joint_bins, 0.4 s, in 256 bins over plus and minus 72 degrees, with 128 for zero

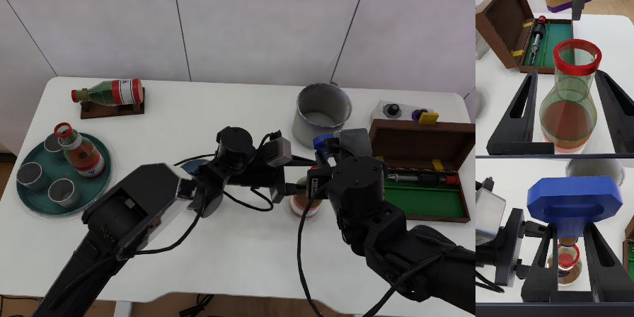R joints 38 96 -42 -22 -26 14, 353 -150 256, 89 12 -44, 14 -99 2, 23. L joints -41 148 -82 -55 -46 7, 364 -142 149, 4 -99 -15, -100 -5 2, 53. Camera 52 -4 790, 48 2 -88, 4 -100 0

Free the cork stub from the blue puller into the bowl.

128 128 128 128 128 128 0 133 124 142 120 123 130 140
